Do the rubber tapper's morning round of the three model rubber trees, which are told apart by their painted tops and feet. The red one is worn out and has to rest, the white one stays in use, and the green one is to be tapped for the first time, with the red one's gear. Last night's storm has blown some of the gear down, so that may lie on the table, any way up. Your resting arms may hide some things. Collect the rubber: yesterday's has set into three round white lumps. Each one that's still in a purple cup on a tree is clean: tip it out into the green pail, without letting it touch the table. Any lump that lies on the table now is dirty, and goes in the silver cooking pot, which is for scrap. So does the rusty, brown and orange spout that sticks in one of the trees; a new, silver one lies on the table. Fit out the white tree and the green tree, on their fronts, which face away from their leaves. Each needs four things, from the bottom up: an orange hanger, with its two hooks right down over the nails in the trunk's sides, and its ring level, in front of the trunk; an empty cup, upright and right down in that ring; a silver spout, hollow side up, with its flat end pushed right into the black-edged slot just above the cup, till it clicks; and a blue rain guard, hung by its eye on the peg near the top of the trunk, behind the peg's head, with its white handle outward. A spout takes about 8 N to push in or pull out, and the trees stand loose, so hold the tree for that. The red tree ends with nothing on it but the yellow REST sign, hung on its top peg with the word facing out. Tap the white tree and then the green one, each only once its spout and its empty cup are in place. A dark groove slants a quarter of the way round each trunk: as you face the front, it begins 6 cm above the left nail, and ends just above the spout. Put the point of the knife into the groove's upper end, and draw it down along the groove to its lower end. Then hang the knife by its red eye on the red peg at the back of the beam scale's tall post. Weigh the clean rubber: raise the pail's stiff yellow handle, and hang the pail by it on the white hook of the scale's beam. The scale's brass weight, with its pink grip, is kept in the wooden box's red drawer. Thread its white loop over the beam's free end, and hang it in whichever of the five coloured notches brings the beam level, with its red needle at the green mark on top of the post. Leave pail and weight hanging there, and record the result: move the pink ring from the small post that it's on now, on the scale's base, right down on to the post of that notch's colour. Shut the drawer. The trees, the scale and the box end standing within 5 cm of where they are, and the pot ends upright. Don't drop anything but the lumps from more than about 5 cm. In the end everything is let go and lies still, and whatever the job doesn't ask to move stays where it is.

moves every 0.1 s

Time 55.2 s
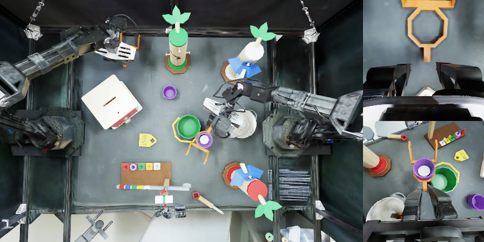C586 R526692257458573446417493555011 L441700325499600506402498519036

R461493517502547504490
R465496519500547503490
R468498521499547503490
R472501523499547502490
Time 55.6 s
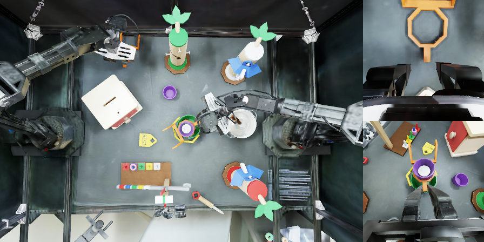C586 R514692264434572478461491592011 L441700325499600506402498519036

R474502525498547501490
R476500525498547502490
R477497525498547503490
R479496526499547503490
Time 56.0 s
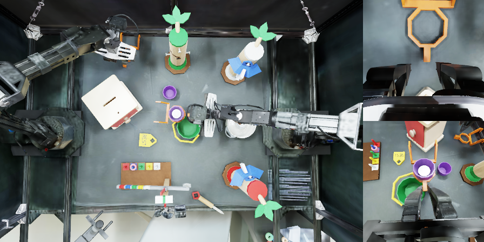C586 R507693272431571516518495598011 L441700325499600506402498519036

R483497525499548503490
R488499522499548502490
R490499520501547502490
R493499520503547502490
